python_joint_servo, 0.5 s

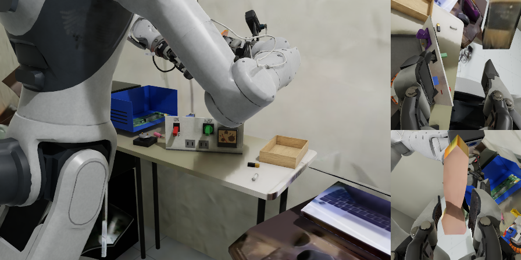R joints -73 -47 80 -99 26 -34 60, 399 -131 348, 19 98 9, 71 -8 -70, 35. L joints -12 -57 32 -91 -24 -36 -11, 384 -43 271, -11 -91 -40, -81 -15 57, 57. Camera -517 -756 445, 75 58 -32, 61 -79 0
right.servo_j([-1.266, -0.816, 1.392, -1.727, 0.461, -0.590, 1.047])
right.gripper.move(0.035)
left.servo_j([-0.212, -0.988, 0.565, -1.581, -0.423, -0.633, -0.190])
left.gripper.move(0.057)

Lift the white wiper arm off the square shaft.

right.gripper.move(0.000)
left.servo_j([-0.260, -1.002, 0.642, -1.696, -0.219, -0.280, -0.158])
